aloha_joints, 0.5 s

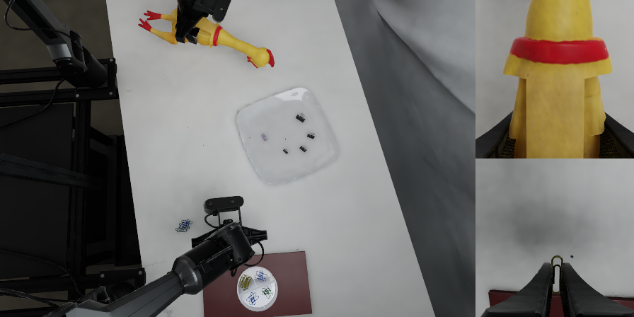R joints 17 104 -60 0 54 -67, 287 -210 59, -4 -1 -100, 99 -11 -4, 7. L joints 10 99 -69 0 67 33, 315 313 126, 0 0 -100, -52 -86 0, 54. Camera 319 -160 757, 4 19 -98, 98 -21 0
[0.167, 1.722, -1.213, 0.005, 1.172, 0.583, 0.54, 0.288, 1.808, -1.039, 0.002, 0.945, -1.169, 0.07]

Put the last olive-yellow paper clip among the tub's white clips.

[0.167, 1.722, -1.213, 0.005, 1.172, 0.583, 0.51, -0.103, 1.789, -0.971, -0.015, 0.846, -1.029, 0.00]
